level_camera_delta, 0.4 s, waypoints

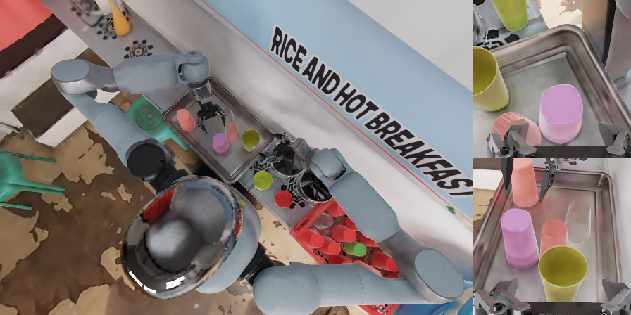R 108 929 267, -56 71 44, 62 0 79, 91. L -95 975 344, 19 89 -42, -92 1 -39, 78. Camera 1142, -1 98 22, 100 1 0

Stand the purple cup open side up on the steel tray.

R500500500500500500501 L507548474499500501501
